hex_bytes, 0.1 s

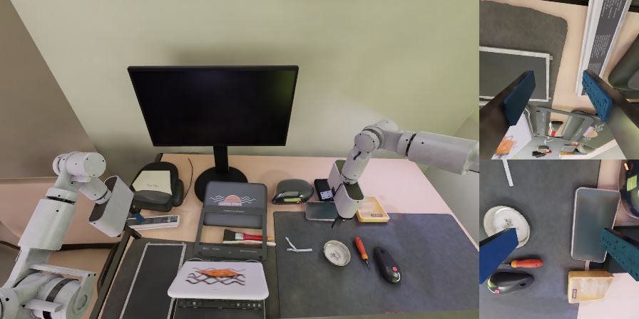R 317 678 453, 0 100 1, 3 -1 100, 93. L -345 697 408, 26 97 3, -9 0 100, 54. Base. Camera 788, 0 68 73, 100 0 0

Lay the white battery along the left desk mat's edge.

8008008008008008000218008008008008008006D483F7FC800
